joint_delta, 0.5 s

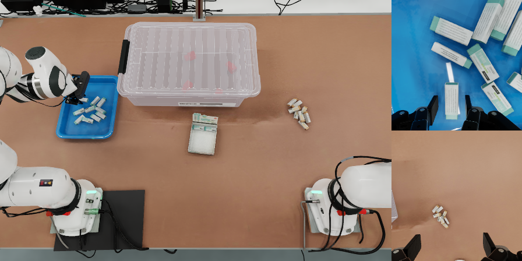R joints -6 -1 -3 -82 1 79 0, 518 -595 529, -4 0 -100, -13 -99 0, 89. L joints 0 16 6 -144 -2 162 107, 462 595 22, 1 1 -100, -99 14 -1, 42. Camera -82 21 1040, 35 1 -94, 0 -100 -1

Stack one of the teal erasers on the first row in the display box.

L503500498500500500499460
